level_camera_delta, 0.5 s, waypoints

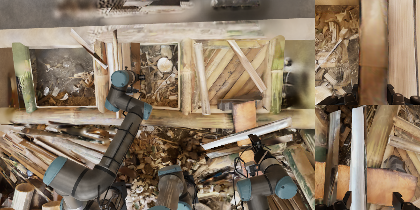R 269 1151 -287, -18 94 31, -29 -35 89, 72. L -329 1331 19, 0 100 4, -100 0 0, 50. Camera 1446, -15 98 -10, 99 15 0

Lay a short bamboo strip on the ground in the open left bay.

R499501500500500500501 L500488498499499500513
